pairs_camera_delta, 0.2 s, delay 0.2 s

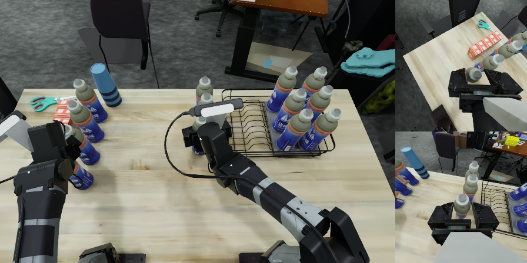R 16 -22 776, -20 -50 84, 97 -21 11, 64. L -426 72 681, -59 -3 81, 58 -71 40, 67. Camera 848, 1 -50 -86

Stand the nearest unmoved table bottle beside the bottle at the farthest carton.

R: position x=-5 y=-18 z=-13 rotation rx=+2.1 ry=-1.5 rz=+0.0 grip=-48 | L: position x=+18 y=+11 z=-1 rotation rx=-0.3 ry=+2.2 rz=+3.5 grip=+1
